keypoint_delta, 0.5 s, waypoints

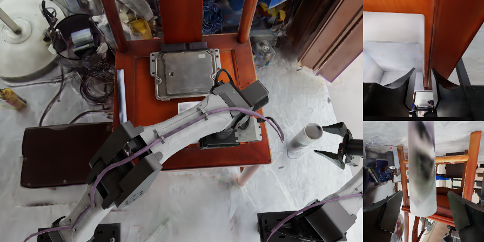R 475 1100 299, -73 63 26, -35 -2 -94, 87. L 36 817 228, -6 100 0, 7 1 -100, 30. Camera 1274, -2 95 32, 100 2 0

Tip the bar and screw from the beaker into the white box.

R450547521505501505503507505 L487442500515501497511501505
